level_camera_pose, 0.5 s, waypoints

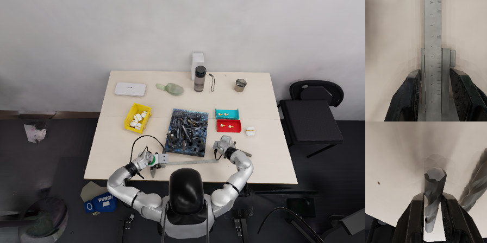R 273 1048 313, 31 94 -15, 40 1 92, 16. L -136 1063 263, 37 93 2, 5 0 -100, 29. Camera 1076, -1 89 45, 100 1 0
R568762328531594485540501592016 L466766316537593502505500400029

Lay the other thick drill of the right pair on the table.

R569765328532594485541501591000 L466766316537593502505500400000
